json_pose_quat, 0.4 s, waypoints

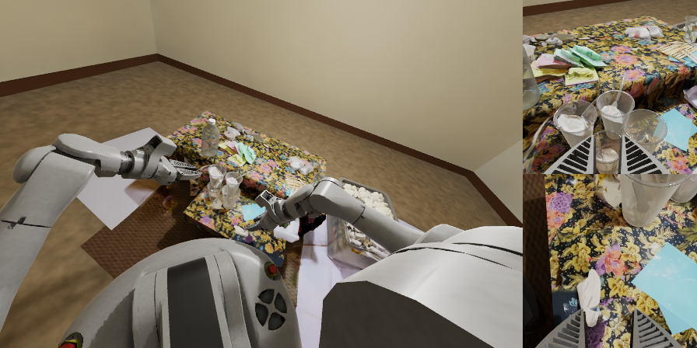R 359 -274 77, 33 22 -92, 56 -83 0, 44. L 540 -69 252, 32 -75 -58, -92 -39 0, 22. Base. Head -26 48. Camera 45 -1 767, 59 -43 -68, -37 -90 24
{"right": {"position": [0.359, -0.274, 0.077], "rotation": [0.056, -0.937, -0.286, -0.192], "gripper": 0.044}, "left": {"position": [0.540, -0.069, 0.252], "rotation": [0.252, 0.741, -0.490, 0.384], "gripper": 0.022}, "base": [0.000, 0.000, 0.000], "head": [-0.455, 0.831]}

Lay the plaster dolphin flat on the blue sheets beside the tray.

{"right": {"position": [0.360, -0.249, 0.068], "rotation": [0.064, -0.931, -0.292, -0.211], "gripper": 0.045}, "left": {"gripper": 0.024}}
